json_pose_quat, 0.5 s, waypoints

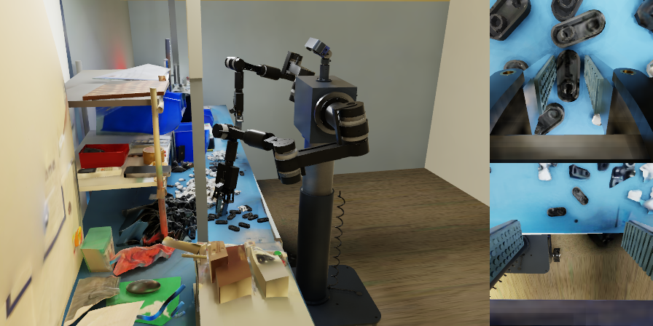R 324 -430 233, 2 1 -100, 1 -100 -1, 84. L 448 87 20, 19 15 -97, 63 -78 0, 28. Camera 521 1776 857, -10 -93 -34, -99 10 0
{"right": {"position": [0.324, -0.430, 0.233], "rotation": [0.004, -1.000, -0.003, -0.010], "gripper": 0.084}, "left": {"position": [0.448, 0.087, 0.020], "rotation": [0.039, -0.936, -0.330, -0.115], "gripper": 0.028}}

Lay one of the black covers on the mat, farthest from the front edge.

{"left": {"position": [0.447, 0.088, 0.021], "rotation": [0.039, -0.936, -0.329, -0.116], "gripper": 0.014}}
